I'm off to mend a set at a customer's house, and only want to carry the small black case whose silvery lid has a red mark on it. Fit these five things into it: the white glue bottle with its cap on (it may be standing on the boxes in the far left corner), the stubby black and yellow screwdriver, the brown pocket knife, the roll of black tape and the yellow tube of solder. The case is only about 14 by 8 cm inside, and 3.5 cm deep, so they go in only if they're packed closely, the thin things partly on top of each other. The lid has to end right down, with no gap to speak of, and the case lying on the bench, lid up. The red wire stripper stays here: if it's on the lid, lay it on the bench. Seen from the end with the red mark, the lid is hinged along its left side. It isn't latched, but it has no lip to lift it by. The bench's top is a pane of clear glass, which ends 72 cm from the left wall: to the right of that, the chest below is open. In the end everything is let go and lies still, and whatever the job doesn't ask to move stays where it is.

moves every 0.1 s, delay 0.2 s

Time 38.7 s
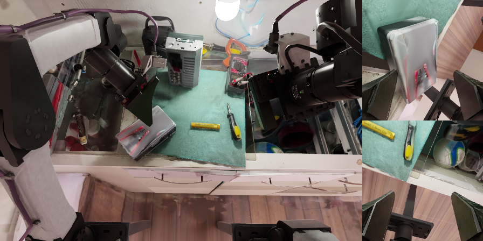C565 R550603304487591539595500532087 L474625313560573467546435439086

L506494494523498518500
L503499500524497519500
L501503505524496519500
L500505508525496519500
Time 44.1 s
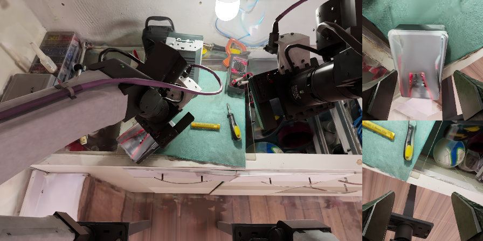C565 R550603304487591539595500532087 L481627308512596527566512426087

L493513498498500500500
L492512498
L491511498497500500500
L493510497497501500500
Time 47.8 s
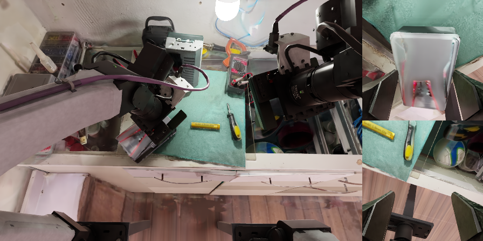C565 R550603304487591539595500532087 L478631310516596524567507426084

L501502497497500500493
L501502497497500500493
L501502497497500500494
L500503497
L500503497
L500503497
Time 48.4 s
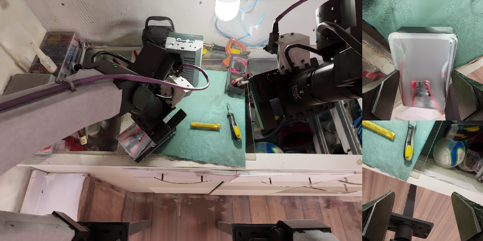C565 R550603304487591539595500532087 L478631311517596523566507426080

L499501497494500497500
L498499498491500494500
L498496499485500490500
L498494498482501487500
L499492495479502485500
L500491493478503483500
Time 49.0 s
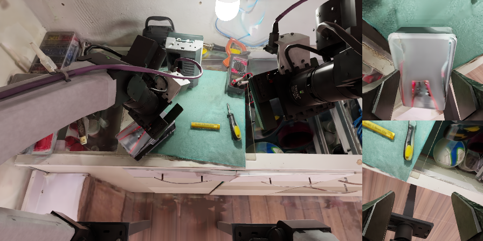C565 R550603304487591539595500532087 L477630313523596518568498427079

L501490492476503482500
L502490490476504481500
L503489490476504480500
L504488489476504479500
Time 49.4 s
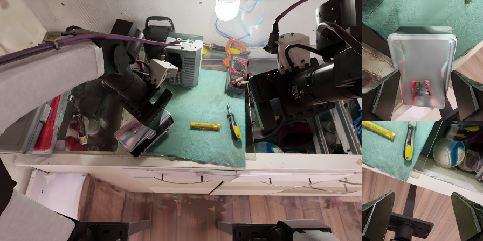C565 R550603304487591539595500532087 L475628315538593501567474430078

L505488488476504479500
L506487486476504479500
L506487485479504482500
L506486484481504485500
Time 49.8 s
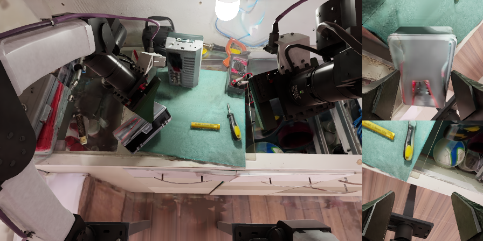C565 R550603304487591539595500532087 L472627318553583485560451437078

L507486482485504489500
L506486482487503493500
L506487482489502496510
L505488483489501497510
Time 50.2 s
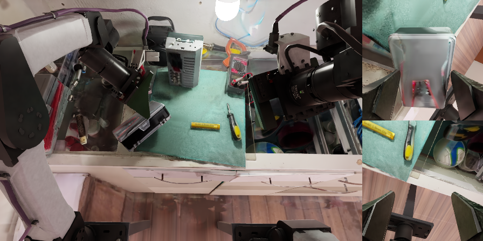C565 R550603304487591539595500532087 L472627319563574476551437441078

L504489485490501498507
L504490487492501499500
L504487488493501499500
L503487491495501499500
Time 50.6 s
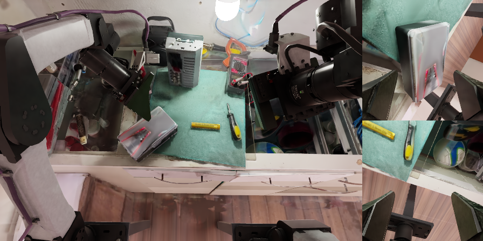C565 R550603304487591539595500532087 L472627317564571472549434443087

L504488491499501503500
L505491490504500506500
L507493489510500512500
L506493489516499517500
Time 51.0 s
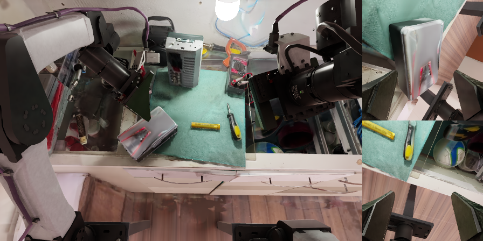C565 R550603304487591539595500532087 L473625316565570470548432445087

L504494496522498520500
L502497501524497521500
L500502505524496521500
L498505509525495521500
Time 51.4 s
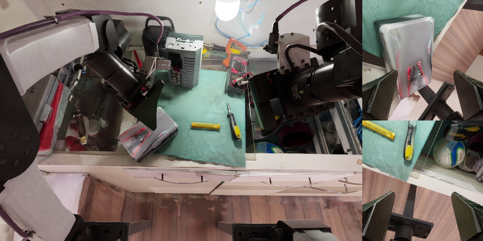C565 R550603304487591539595500532087 L477622310555580476553444436087

L498506511526494521500
L497505513527494521500
L497504515528494520500
L496504517529493519500
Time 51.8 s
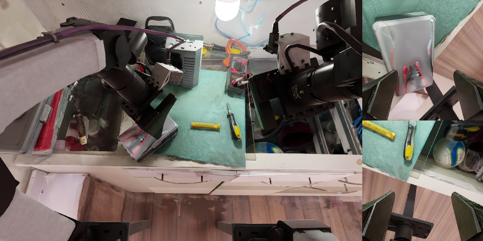C565 R550603304487591539595500532087 L478624306539592490560467427087

L495503518528493518500
L495501520527493516500
L495498522522493510500
L495495522518492506500
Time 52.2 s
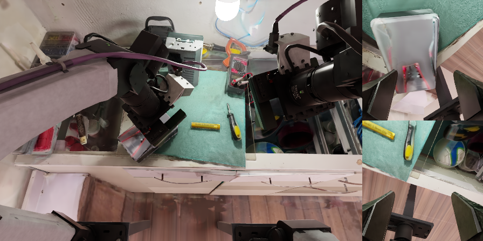C565 R550603304487591539595500532087 L479626304521598505562491422087

L495493520514492502500
L497493517513493501500
L498493515511495500500
L498493514511495500500
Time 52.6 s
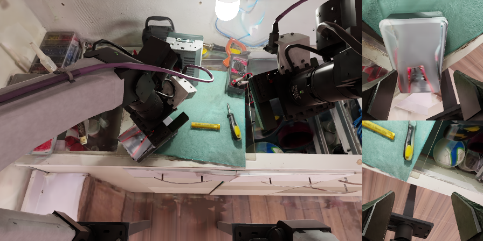C565 R550603304487591539595500532087 L478627306515598513563501422087

L499493513510496499500
L500495510507497499500
L501499507504498500500
L501501504
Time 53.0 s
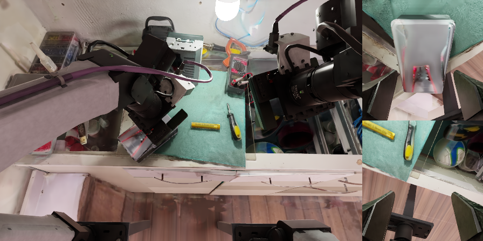C565 R550603304487591539595500532087 L477626308514597521566506425087

hold
hold
L501502498
L501502498
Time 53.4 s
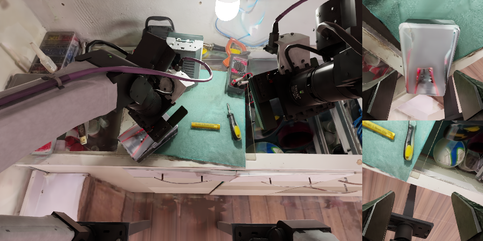C565 R550603304487591539595500532087 L477625310514596524567509427087

L500502498
L500502498
L500502499
L500502499
hold
L500502499
L500501499
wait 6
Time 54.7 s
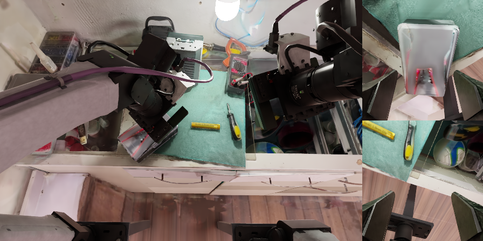C565 R550603304487591539595500532087 L478625310514596524567509426087

L502499498500501500500
L505500497501502501500
L506500497
L506500496502501501500
L505500496502500502500
L504500496502500502500
L502500498
